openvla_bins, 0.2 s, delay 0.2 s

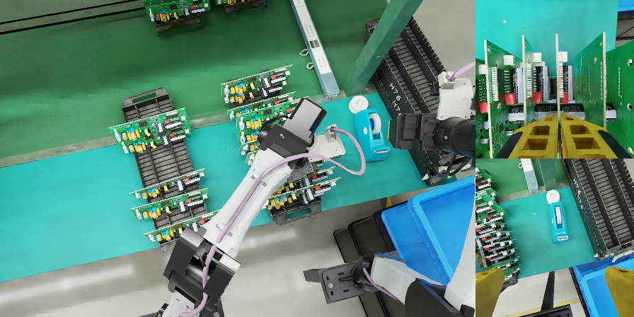R 355 -56 680, -1 -18 98, 100 -1 1, 94. L 154 6 838, 37 14 92, 28 92 -26, 2. Camera 939, 0 -31 -95

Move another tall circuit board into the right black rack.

128 128 128 128 128 128 255 128 129 128 130 130 128 0
